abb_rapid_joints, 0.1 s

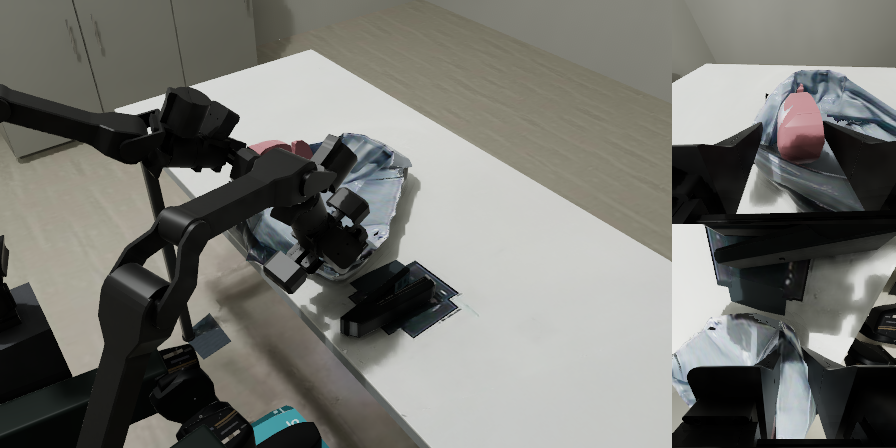R joints 19 123 113 -58 -2 100, 477 -81 54, 33 16 -93, -92 -14 -35, 17. L joints -17 97 67 1 -22 -11, 490 167 124, 89 12 -44, 13 -99 0, 69. Camera 58 -688 742, 45 62 -64, 81 -59 0
T_ROB_R: MoveAbsJ [18.5,123.4,113.2,-58.2,-2.5,99.5], vmax, fine, tool0;
T_ROB_R: g_MoveTo 17.2;
T_ROB_L: MoveAbsJ [-17.0,96.8,66.9,1.4,-22.0,-11.3], vmax, fine, tool0;
T_ROB_L: g_MoveTo 68.8;

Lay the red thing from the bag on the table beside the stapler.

T_ROB_R: g_MoveTo 0.0;
T_ROB_L: g_MoveTo 68.5;
